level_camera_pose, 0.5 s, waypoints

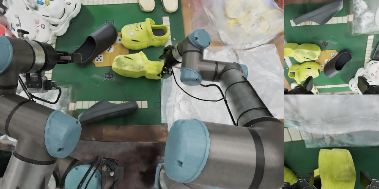R 65 882 447, -41 91 10, -12 6 -99, 87. L -263 553 318, 3 87 48, -100 0 6, 88. Camera 975, -2 94 33, 100 2 0
R516720362459591510488506401087 L434638330503587548400500506088

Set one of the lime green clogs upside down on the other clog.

R513726362459591510488506401048
